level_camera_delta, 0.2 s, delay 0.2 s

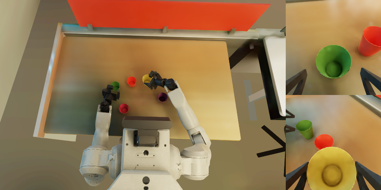R 51 1220 511, -74 53 42, 49 0 87, 78. L -221 1308 459, 16 54 83, 98 1 -20, 89. Camera 1423, 1 95 30, 100 -1 0

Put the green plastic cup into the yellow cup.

R496497502500500500495 L502503503501501500500
